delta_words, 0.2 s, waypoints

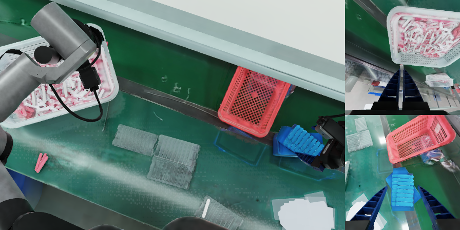R 375 1032 252, -47 81 35, 60 0 80, 85. L -242 923 487, -12 91 39, -91 5 -40, 7. Camera 1129, 0 95 30, 100 0 0

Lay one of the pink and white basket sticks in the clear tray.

R right 0 tipaway 0 open 1 L right 5 down 3 near 2 tipaway 0 close 4
